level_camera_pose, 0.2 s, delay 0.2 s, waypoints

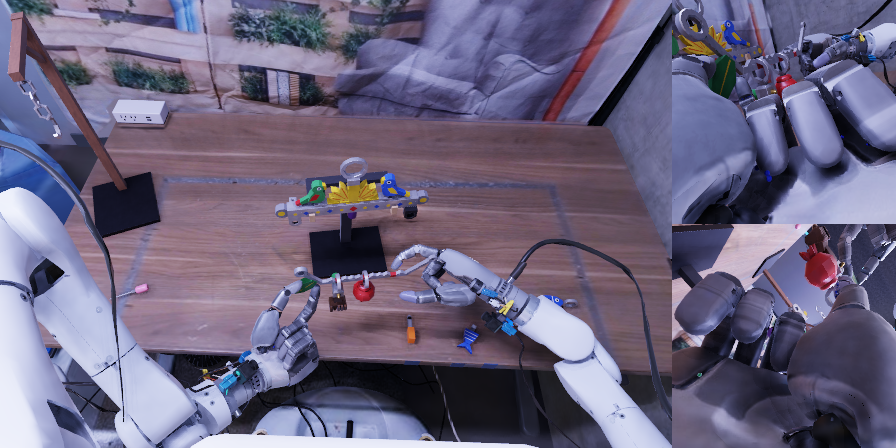R 118 690 365, -94 29 -18, 21 7 -98, 46, tips -54 -136 241, -50 -191 241, -19 -135 143, 4 -133 146, 21 -137 140. L -50 659 338, 50 -67 55, 76 65 10, 22, tips -78 151 215, -80 184 217, -35 141 113, -14 141 110, 7 145 107. Camera 881, 0 81 58, 100 0 0
R530673341406529482521507402046t500500500i500500500m500500500r500500500l500500500 L488665334550433555576565510022t500500500i500500500m500500500r500500500l500500500

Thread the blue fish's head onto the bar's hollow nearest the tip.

R543676342410540485518504402043 L487665334550433555576564509000t500499500i500501500
